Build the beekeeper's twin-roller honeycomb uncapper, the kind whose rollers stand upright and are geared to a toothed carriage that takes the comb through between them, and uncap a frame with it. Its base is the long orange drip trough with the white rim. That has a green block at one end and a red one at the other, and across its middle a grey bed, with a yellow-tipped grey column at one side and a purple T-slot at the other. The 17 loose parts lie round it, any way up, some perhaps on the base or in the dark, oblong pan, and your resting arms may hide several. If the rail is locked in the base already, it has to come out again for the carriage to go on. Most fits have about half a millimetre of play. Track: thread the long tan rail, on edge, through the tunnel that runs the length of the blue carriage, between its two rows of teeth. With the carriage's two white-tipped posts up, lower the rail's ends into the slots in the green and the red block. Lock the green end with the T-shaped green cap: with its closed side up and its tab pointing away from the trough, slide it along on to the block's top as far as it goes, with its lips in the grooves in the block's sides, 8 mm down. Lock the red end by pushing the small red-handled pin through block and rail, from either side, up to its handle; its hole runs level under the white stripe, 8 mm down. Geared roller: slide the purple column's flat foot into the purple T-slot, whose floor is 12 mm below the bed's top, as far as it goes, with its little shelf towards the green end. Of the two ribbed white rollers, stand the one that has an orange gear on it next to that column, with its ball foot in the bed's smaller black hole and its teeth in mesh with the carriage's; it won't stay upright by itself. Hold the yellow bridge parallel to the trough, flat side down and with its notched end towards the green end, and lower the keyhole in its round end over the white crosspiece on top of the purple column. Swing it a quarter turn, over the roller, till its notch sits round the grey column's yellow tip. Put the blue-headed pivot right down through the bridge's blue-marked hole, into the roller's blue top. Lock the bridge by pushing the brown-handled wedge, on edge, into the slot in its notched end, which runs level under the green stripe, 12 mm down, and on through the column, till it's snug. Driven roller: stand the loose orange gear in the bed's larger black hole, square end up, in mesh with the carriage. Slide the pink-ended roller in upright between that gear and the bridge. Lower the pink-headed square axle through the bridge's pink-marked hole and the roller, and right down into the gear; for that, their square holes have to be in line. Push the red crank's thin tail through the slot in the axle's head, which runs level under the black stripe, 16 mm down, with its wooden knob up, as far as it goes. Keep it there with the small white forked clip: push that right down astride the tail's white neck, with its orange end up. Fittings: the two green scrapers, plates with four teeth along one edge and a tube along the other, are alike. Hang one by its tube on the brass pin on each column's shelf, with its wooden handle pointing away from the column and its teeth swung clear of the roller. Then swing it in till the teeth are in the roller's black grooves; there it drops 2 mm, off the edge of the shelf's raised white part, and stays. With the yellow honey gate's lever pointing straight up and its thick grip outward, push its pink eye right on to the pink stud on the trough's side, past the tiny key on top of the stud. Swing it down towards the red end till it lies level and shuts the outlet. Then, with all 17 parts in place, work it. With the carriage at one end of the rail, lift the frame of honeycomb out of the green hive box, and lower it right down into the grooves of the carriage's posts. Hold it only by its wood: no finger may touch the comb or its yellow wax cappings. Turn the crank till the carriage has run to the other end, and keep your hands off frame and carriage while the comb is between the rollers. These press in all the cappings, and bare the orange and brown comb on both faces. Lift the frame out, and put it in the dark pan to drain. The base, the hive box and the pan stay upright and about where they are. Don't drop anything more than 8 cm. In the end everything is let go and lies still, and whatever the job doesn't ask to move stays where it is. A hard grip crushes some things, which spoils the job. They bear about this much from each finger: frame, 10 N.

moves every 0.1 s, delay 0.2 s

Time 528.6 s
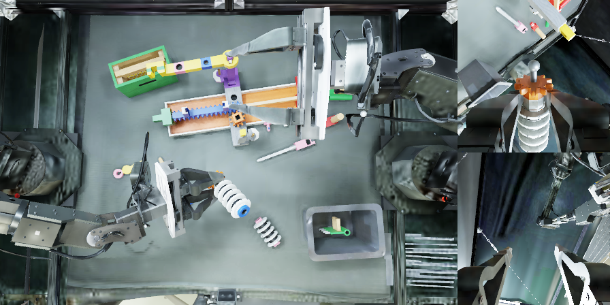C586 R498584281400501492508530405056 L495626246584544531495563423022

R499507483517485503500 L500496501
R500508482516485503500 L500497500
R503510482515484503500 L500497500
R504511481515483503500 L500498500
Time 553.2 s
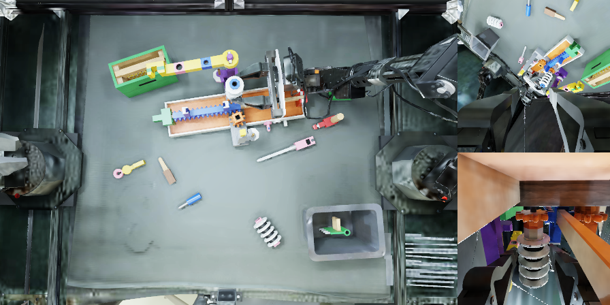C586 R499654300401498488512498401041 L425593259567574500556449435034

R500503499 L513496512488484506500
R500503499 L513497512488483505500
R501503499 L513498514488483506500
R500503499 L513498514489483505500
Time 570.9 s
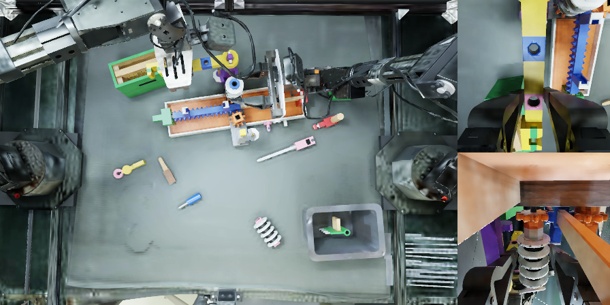C586 R499654300401498488512498401041 L472641305503600503486498599020

R501503500 L502492499500499504500
R501503499 L503491498500497504500
R501503499 L503492497500497503500
R501503500 L503494496500495501500
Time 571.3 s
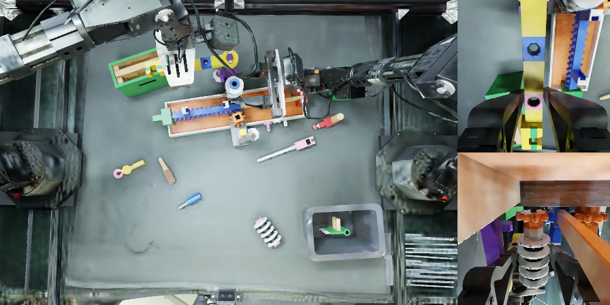C586 R499654300401498488512498401041 L472639305498600502485498599020

R501503499 L504495494500494500500
R501503499 L504496493500493500500
R500503499 L504496494500493499500
R501503499 L504496494501493499500
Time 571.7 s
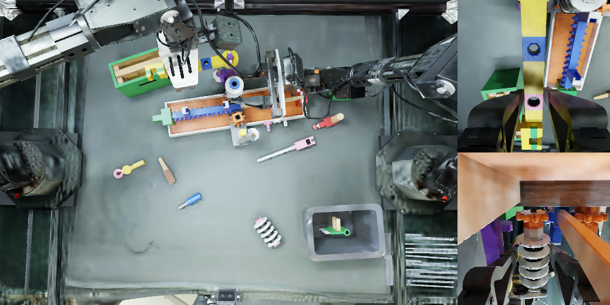C586 R499654300401498488512498401041 L473639303496600501479498598020

R501502499 L504496494501493499500
R501503500 L504496493501493499500
R501503499 L503496494501494499500
R501503499 L503496493500494499500
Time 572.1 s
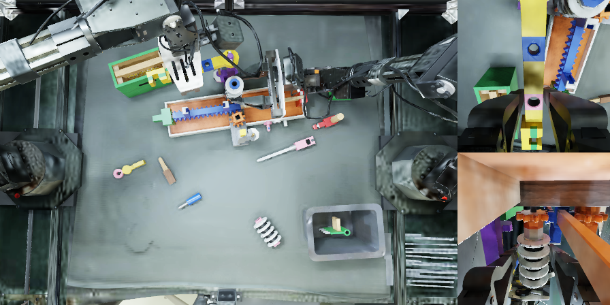C586 R499654300401498488512498401041 L474639301495600500470498595020

R501503499 L503495493500493499500
R501503499 L503495492500492499500
R501503499 L503495493501493499500
R501503499 L503495493501494499500
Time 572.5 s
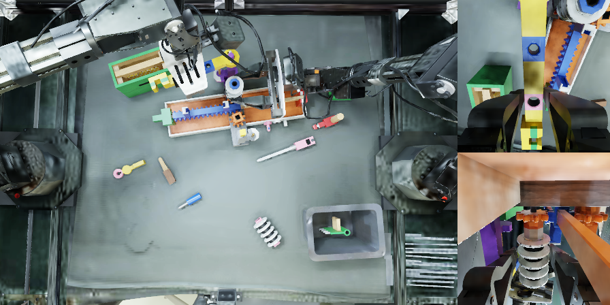C586 R499654300401498488512498401041 L475639299495600500462498593020

R501503499 L503495493501494499500
R500503499 L503495493501493499500
R501503499 L503495493500493499500
R501503499 L503495493500493499500
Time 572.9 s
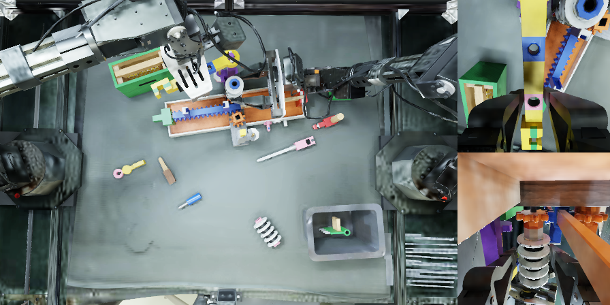C586 R499654300401498488512498401041 L476639297495600500455498589020

R501503499 L504495493500493499500
R501503499 L504495492501493500500
R501503499 L504495494501494500500
R501503499 L504496494501494499500
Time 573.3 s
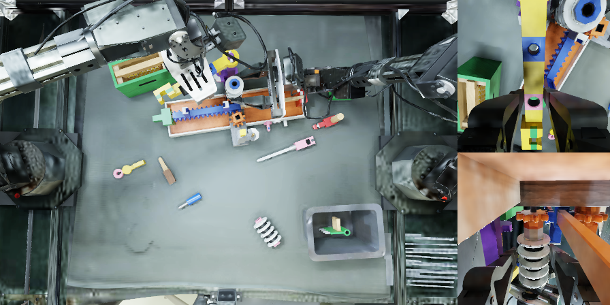C586 R499654300401498488512498401041 L477639295495600499448498585020

R500503499 L506496495501493499500
R500503499 L506495494500493499500
R501503499 L506495495500494499500
R501502500 L507495495501493499500
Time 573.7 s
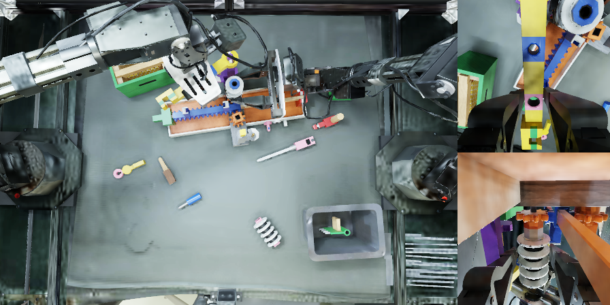C586 R499654300401498488512498401041 L478639293495600499441498581020

R501503499 L508495495501492499500
R501503499 L507495495501492499500
R501503499 L506495496501494499500
R501503499 L507496496501494499500
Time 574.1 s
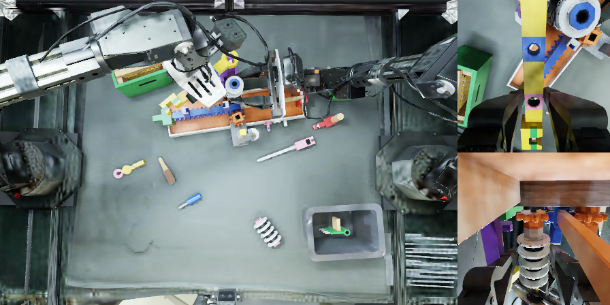C586 R499654300401498488512498401041 L479639292495600499435498576020

R501503499 L507495495500493499500
R501503499 L508496495500492499500
R501503499 L507496496501494499500
R501503499 L507495496501494499500
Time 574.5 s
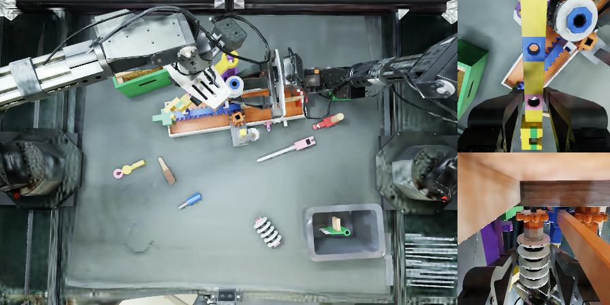C586 R499654300401498488512498401041 L481639290495600498429498570020

R501503499 L508495496501493499500
R501503499 L508496495501492499500
R501503499 L507496496501493499500
R501503499 L507495496500494499500
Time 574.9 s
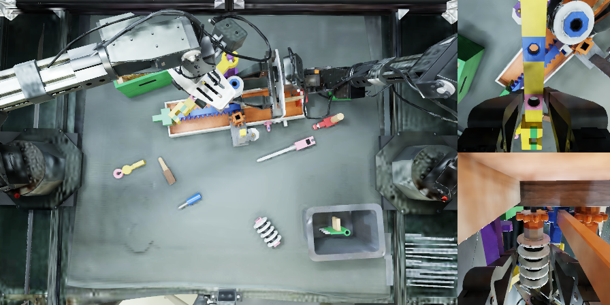C586 R499654300401498488512498401041 L482639289495600498423497564020

R501503499 L508495496500493499500
R501503499 L509495496501492499500
R501503499 L508495496501493499500
R501503499 L507496497501494499500
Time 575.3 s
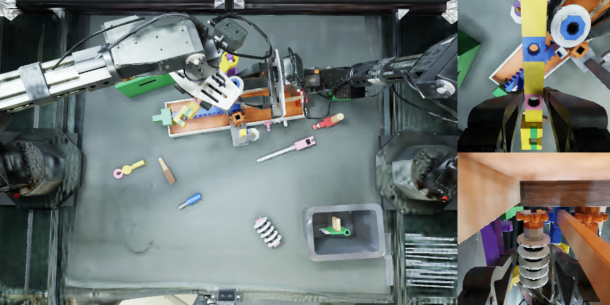C586 R499654300401498488512498401041 L484639288495600498418498557020

R501503499 L508495497501493499500
R501503499 L509496497501492499500
R501503499 L508496497500494499500
R501503499 L508495497501494499500
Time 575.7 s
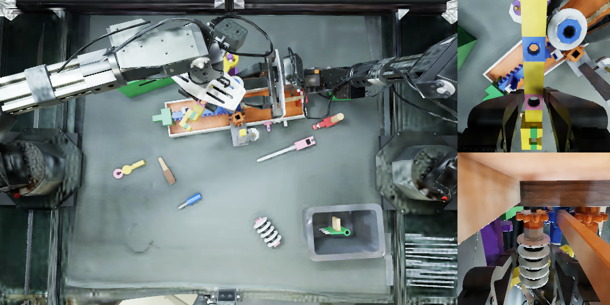C586 R499654300401498488512498401041 L486639287496600498414497550020

R501503499 L508495497501493499500
R501503499 L509495497501493499500
R501503499 L508495497501494499500
R501503499 L508495497501494499500
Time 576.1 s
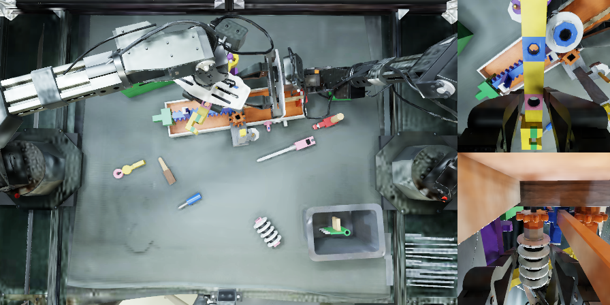C586 R499654300401498488512498401041 L488639286496600497410497543020

R501503499 L509495497501493499500
R501503499 L509495497501493499500
R501503499 L508495497501494499500
R501503499 L508496498500494499500
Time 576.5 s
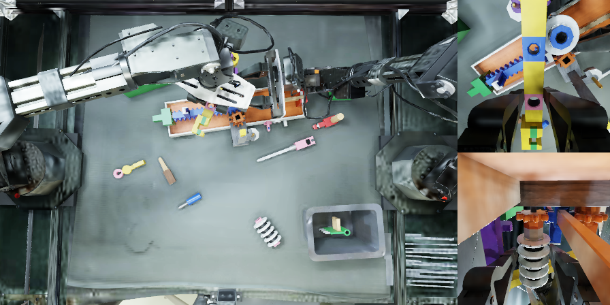C586 R499654300401498488512498401041 L490639285496600497407497536020

R501503499 L509495498500493499500
R500503499 L509495497501492499500
R501503499 L508496498501493499500
R501503499 L508495498501494499500
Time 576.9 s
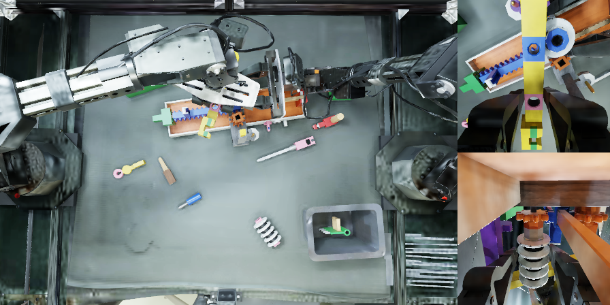C586 R499654300401498488512498401041 L492639284496600497404497528020

R501503499 L508495498501493499500
R501503499 L509495498501493499500
R500503499 L508495498501494499500
R501503499 L509495498501494498500
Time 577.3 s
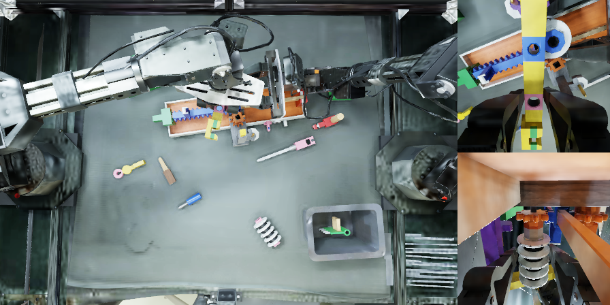C586 R499654300401498488512498401041 L495639284496600496402497520020

R500502499 L509495498501493499500
R501503499 L509495499501493499500
R501503499 L508494499501494499500
R501503499 L508495499501494499500
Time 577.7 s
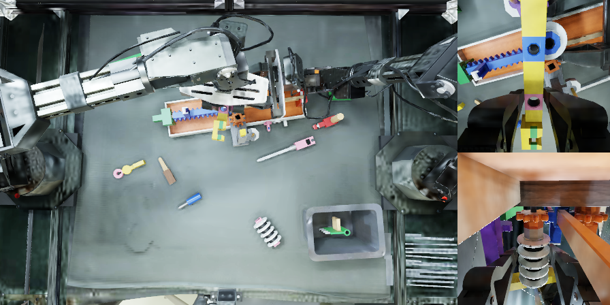C586 R499654300401498488512498401041 L497639284497600496401497512020

R501503499 L509495499501493499500
R501503499 L509494499501492499500
R501503499 L508495499501494499500
R501503499 L508495500501494499500
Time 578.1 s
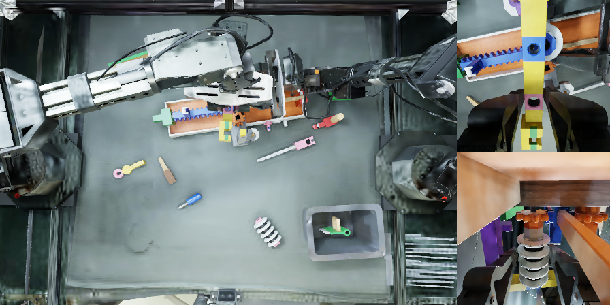C586 R499654300401498488512498401041 L499639284497600496400497504020

R501503499 L508495500501493499500
R501503499 L508494500501492499500
R501503499 L507494499501494499500
R501503500 L508494499500494499500
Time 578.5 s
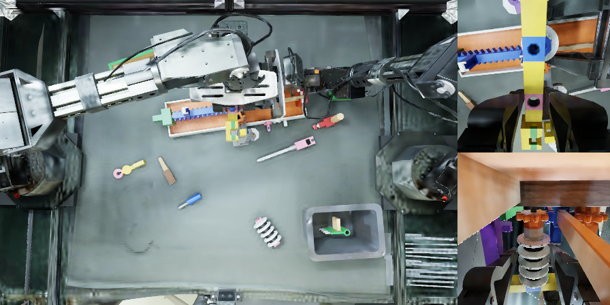C586 R499654300401498488512498401041 L501639284497600496400497495020

R501503499 L509494500501493499500
R501503499 L509494500501492499500
R501503499 L507495501501493499500
R501503499 L505494501501496499500
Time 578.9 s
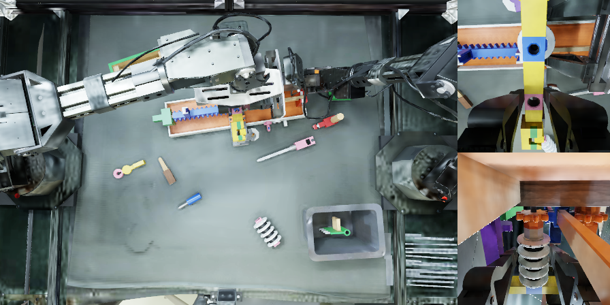C586 R499654300401498488512498401041 L503639284497600496401497487020

R501503499 L503494500
R501503499 L503494500
R501503499 L503494500
R501503499 L503494500
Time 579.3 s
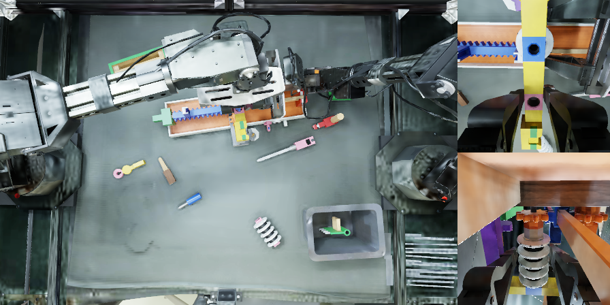C586 R499654300401498488512498401041 L504639284496600496401496485020

R501503499 L503494500
R501503499 L503494500
R501503499 L503494500
R501503499 L503495500
R501503499 L500500500500500500500
R501503499 L500500500
R501503499
R501503499
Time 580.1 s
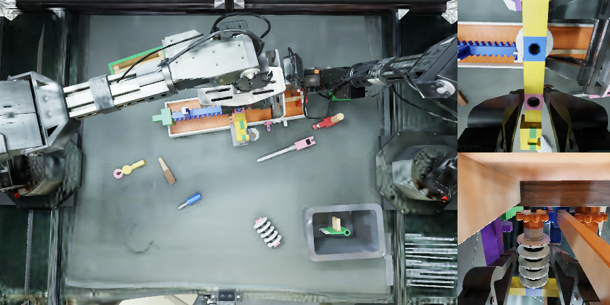C586 R499654300401498488512498401041 L504639284496600496401496484020

R501503499 L501498500
R501503499 L502497501500499499500
R501503499 L502496501
R501503499 L503495501500499497500
R501503499 L503495501
R501503499 L503496501
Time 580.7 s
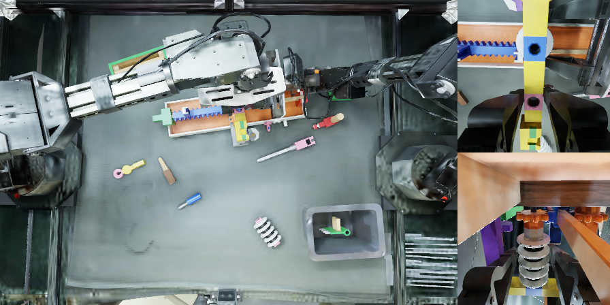C586 R499654300401498488512498401041 L504639284496600496401496484020

R501503499 L502495501
R501503499 L502496501
R501503499 L503496500
R501503499 L502496501
R501503499 L502496501
R501503499 L502496501
R501503499 L501498501500499499500
R501503499 L500500500500500500500
R501503499 L500499500500500499527
R501503499 L500499500500500499527
R501502499 L499500500500500500516
R501503499 L498498500
R501503499 L498499499
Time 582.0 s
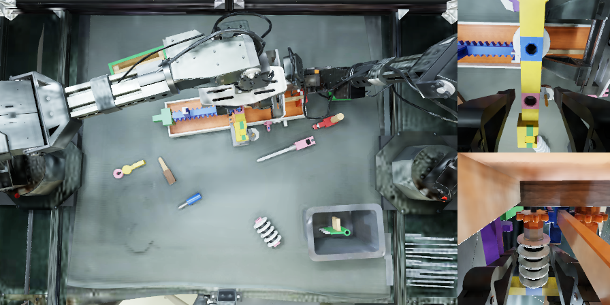C586 R499654300401498488512498401041 L505639284497600496401497484046

R501503499 L498499500
R501503499 L498499500
R501502499 L498483500
R501503499 L498468500
R501503499 L493453499500501500500
R501503499 L489445498500502499500
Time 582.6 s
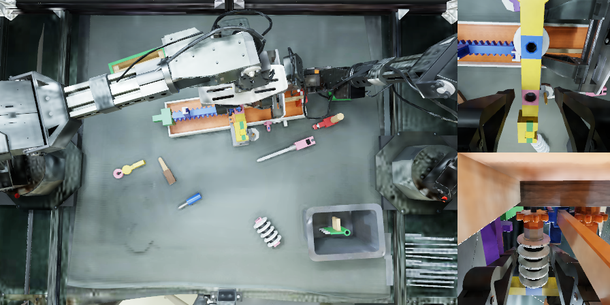C586 R499654300401498488512498401041 L505634284498600497401497484046

R501503499 L482442494500504498500
R501502499 L475441489500507496500
R501502499 L469440483500511495500
R501503499 L465440478500515494500
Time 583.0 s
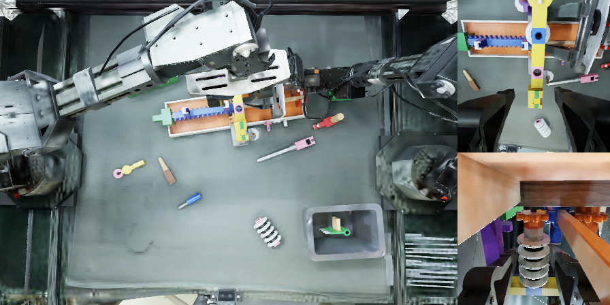C586 R499654300401498488512498401041 L500616283499600497401498487046

R501502499 L463454472499519496500
R501503499 L462464469499521497500
R501503499 L466478470498522498500
R501502499 L469488471498522499500
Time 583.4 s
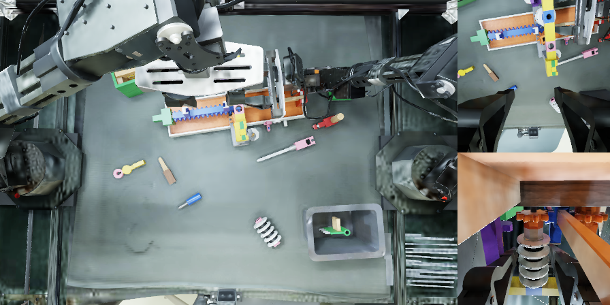C586 R499654300401498488512498401041 L489598275505600496400506507046

R501502499 L475499472498522499500
R501503499 L478505473498522500500
R501502499 L483513473497522500500
R501503499 L486519474497522501500
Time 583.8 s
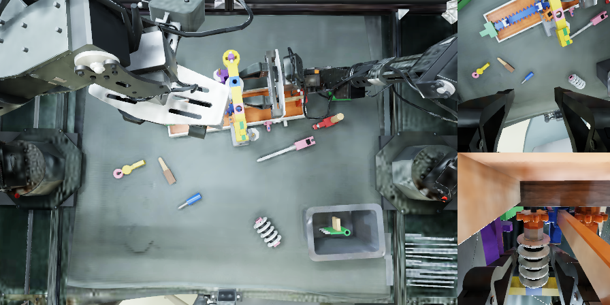C586 R499654300401498488512498401041 L480595265506600493406508532046

R501503499 L490527474497522502500
R501502499 L492531474496522502500
R501503499 L494536475496521503500
R501502499 L496538477496519503500
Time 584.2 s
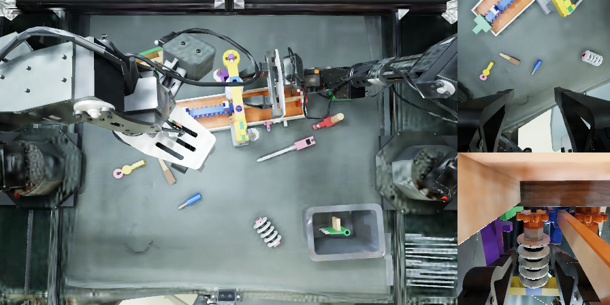C586 R499654300401498488512498401041 L477603256502599488418509556046

R501503499 L497532481497515503500
R501503499 L498533483497513503500
R501503499 L500538483497513504500
R501502499 L501544482497513505500
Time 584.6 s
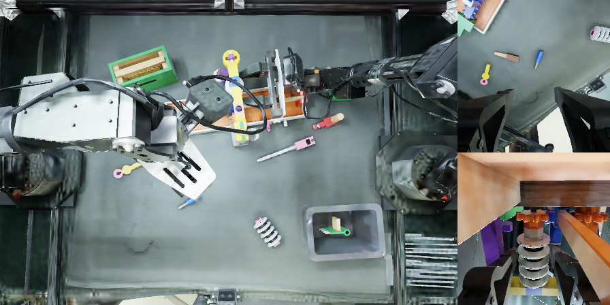C586 R499654300401498488512498401041 L476613250499599485430510570046

R501502499 L500546482497513505500
R501502499 L500546483497512505500
R501503499 L500546484497511506500
R500502499 L499532489497507505500
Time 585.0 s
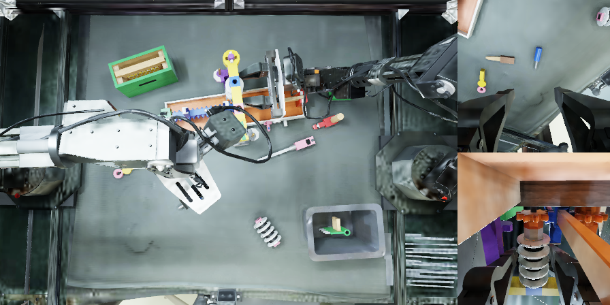C586 R499654300401498488512498401041 L478627244493598483440510579046

R501502499 L499532490498506505500
R501503499 L499538490498506504500
R501503499 L499545487498507505500
R501502499 L498532490498505504500
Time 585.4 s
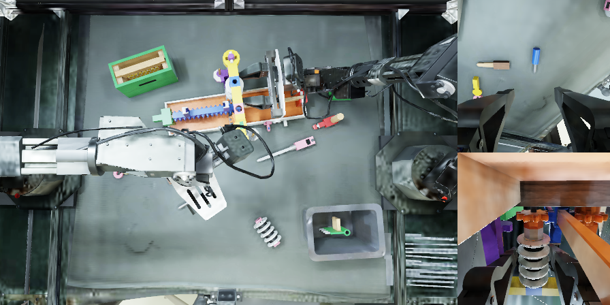C586 R499654300401498488512498401041 L479638241488598481446509583046

R501502499 L497530491498504504500
R501503499 L497529493499504504500
R501503499 L497531493499504504500
R501502499 L496525494499503504500
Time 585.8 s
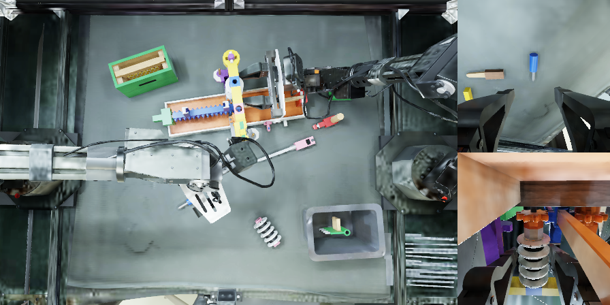C586 R499654300401498488512498401041 L480648238485597481449509585046

R501502499 L495522495499502503500
R501502499 L495519495499502503500
R501502499 L495517496499502503500
R501503499 L495514496499502503500
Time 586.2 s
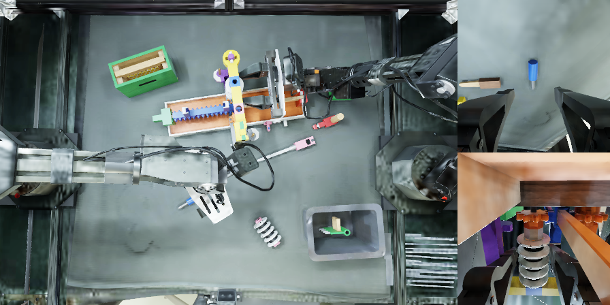C586 R499654300401498488512498401041 L480654237483597481450508586046

R501503499 L494514496
R501502499 L494510496
R501502499 L493510497
R501503499 L493510497
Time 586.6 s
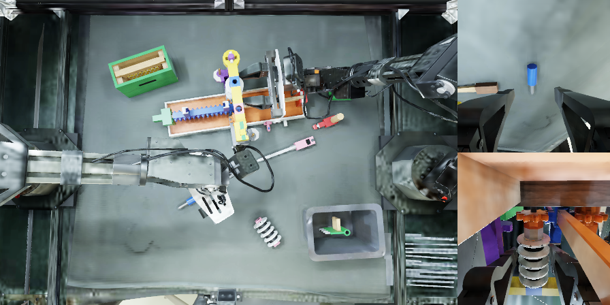C586 R499654300401498488512498401041 L481657236482596481450508586046

R501502499 L493512496
R501503499 L493511496
R501503499 L493508497
R501502499 L493507498
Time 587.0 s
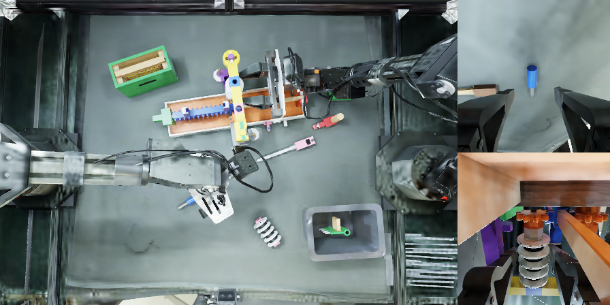C586 R499654300401498488512498401041 L480659236482596481450508586046

R501503499 L493505498
R501503499 L494505498
R501502499 L493506498
R501503499 L494505498
R501503499 L494505498
R501503499 L494505498
R501503499 L494505498
R501503499 L494505498
R501503499 L494505498
R501502499 L494505498
R501503499 L495504499
R501502499 L497502499
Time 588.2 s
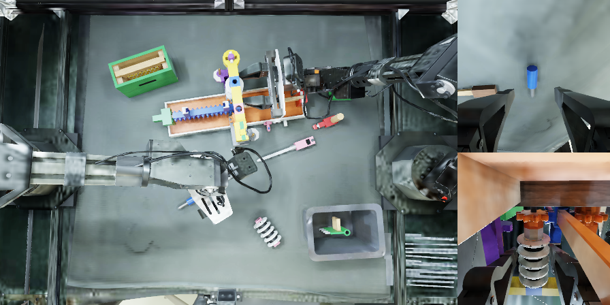C586 R499654300401498488512498401041 L479660236481596480451508587046

R501503499
R501503499
R501503499
R501502499 L499503500
R501502499 L499505499
R501502499 L498506499
R501503499 L499506498
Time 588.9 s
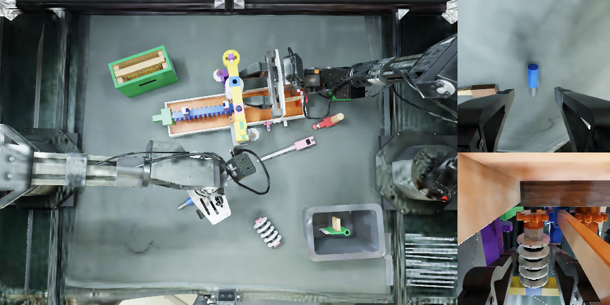C586 R499654300401498488512498401041 L479661235480596480451508587046

R501503499 L498507498
R501503499 L498507499
R501503499 L498507499
R501502499 L498507499
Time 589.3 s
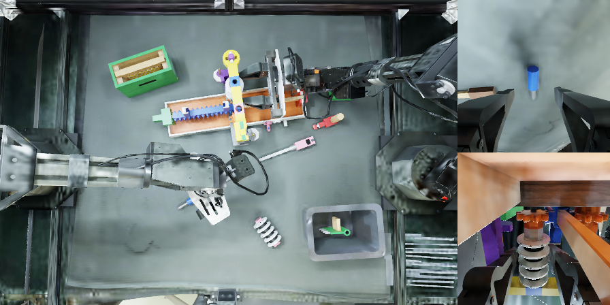C586 R499654300401498488512498401041 L478663235480596480451508587046

R501503499 L499507498
R501503499 L499507498
R501502499 L498507499
R501502499 L498507499
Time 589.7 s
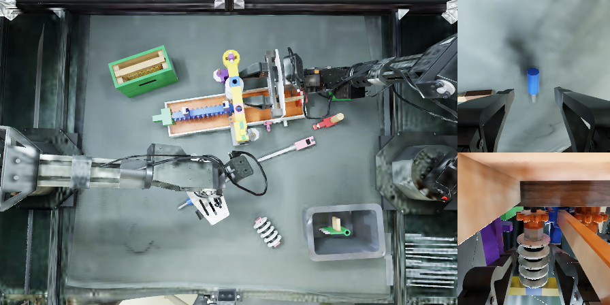C586 R499654300401498488512498401041 L478666234480596480451508587046

R501503499 L498507499
R501503499 L498507498
R501502499 L498507498
R501502499 L499505499
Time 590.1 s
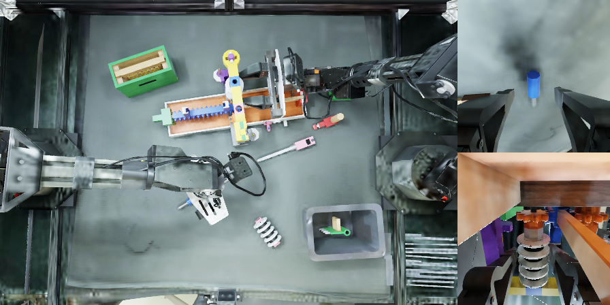C586 R499654300401498488512498401041 L477668234480596480451508587046

R501502499 L499505499
R501503499 L498506499
R501503499 L498507498
R501503499 L498505499
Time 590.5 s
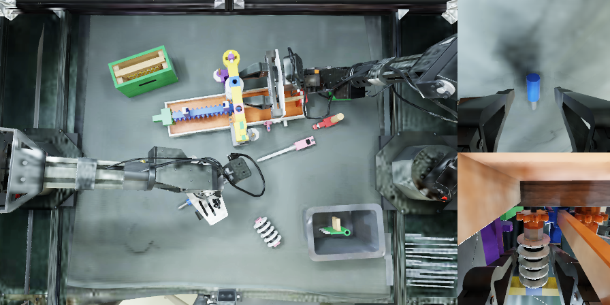C586 R499654300401498488512498401041 L477670233480596480451508587046

R501502499 L499504499
R501502499 L499504500
R501503499 L499505500
R501502499 L499504499
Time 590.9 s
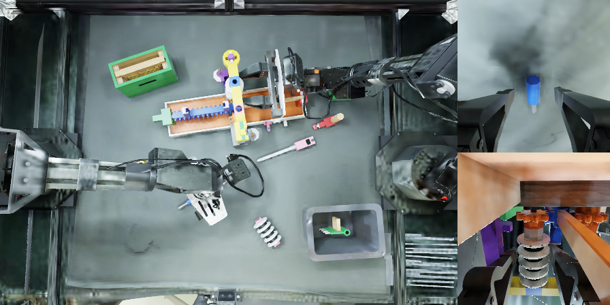C586 R499654300401498488512498401041 L477671233480596480451508587046

R501502499 L499505499
R501502499 L499504499
R501502499 L499503500
R501503499 L500500500
